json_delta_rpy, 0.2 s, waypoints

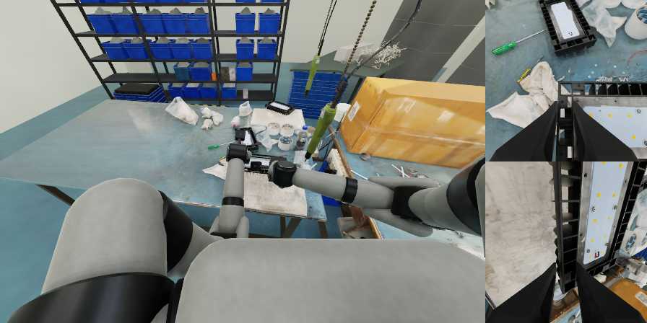R 516 -82 110, 50 -8 -86, 85 -13 51, 27. L 612 76 120, 68 -9 -72, -14 -99 -1, 21. Base. Camera 64 61 647, 70 0 -72, 1 -100 0

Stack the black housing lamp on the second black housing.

{"right": {"position": {"x": 0.0, "y": -0.2, "z": 0.0}, "grip": 0.08}, "left": {"rotation": {"roll": -0.1, "pitch": 0.0, "yaw": 0.0}, "grip": 0.08}, "base": {"forward": 6.9, "left": 7.0, "turn_left": -0.2}}
